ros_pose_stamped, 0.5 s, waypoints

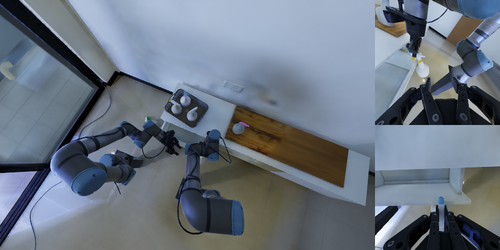R 363 -310 457, -22 1 -98, -5 -100 0, 14. L 260 -123 567, -26 -84 -48, -85 -4 53, 60. Camera 205 -219 1640, 24 10 -96, 37 -93 0
right_pose: {position: {x: 0.3631, y: -0.3103, z: 0.4572}, orientation: {x: -0.994, y: 0.023, z: 0.109, w: 0.002}}
right_gripper: {position: 0.0145}
left_pose: {position: {x: 0.2600, y: -0.1233, z: 0.5675}, orientation: {x: 0.704, y: -0.496, z: 0.156, w: 0.484}}
left_gripper: {position: 0.0603}

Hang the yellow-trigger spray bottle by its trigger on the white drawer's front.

right_pose: {position: {x: 0.3498, y: -0.3092, z: 0.4392}, orientation: {x: -1.000, y: 0.023, z: 0.014, w: -0.001}}
right_gripper: {position: 0.0005}
left_pose: {position: {x: 0.2596, y: -0.1226, z: 0.5678}, orientation: {x: 0.703, y: -0.496, z: 0.156, w: 0.485}}
left_gripper: {position: 0.0599}
